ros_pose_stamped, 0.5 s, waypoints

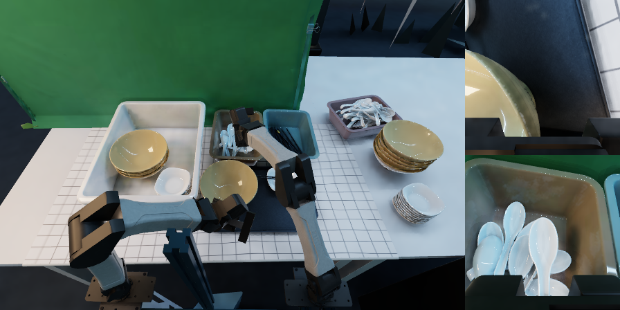R 553 -84 68, 69 -3 -73, 7 -99 11, 12. L 251 21 64, 54 -18 -82, -77 30 -57, 30. Camera -129 -35 832, 63 0 -78, 2 -100 1
right_pose: {position: {x: 0.5525, y: -0.0844, z: 0.0677}, orientation: {x: 0.928, y: 0.050, z: 0.368, w: 0.037}}
right_gripper: {position: 0.0115}
left_pose: {position: {x: 0.2509, y: 0.0210, z: 0.0640}, orientation: {x: -0.543, y: 0.785, z: -0.238, w: 0.178}}
left_gripper: {position: 0.0304}

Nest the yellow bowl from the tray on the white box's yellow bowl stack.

right_pose: {position: {x: 0.5421, y: -0.0867, z: 0.0937}, orientation: {x: 0.927, y: 0.051, z: 0.368, w: 0.041}}
right_gripper: {position: 0.0238}
left_pose: {position: {x: 0.2571, y: 0.0192, z: 0.0635}, orientation: {x: -0.547, y: 0.780, z: -0.246, w: 0.178}}
left_gripper: {position: 0.0203}
